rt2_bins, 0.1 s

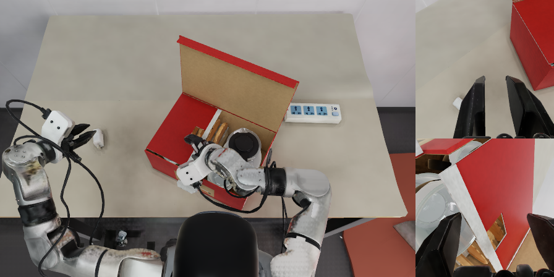R 317 71 146, 52 55 -66, 46 47 75, 60. L 309 316 231, 73 -44 -53, -59 -80 -14, 19. Camera -6 5 876, 43 4 -90, 6 -100 -1

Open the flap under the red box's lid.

0 129 128 139 133 123 128 68 128 128 128 128 128 128 193
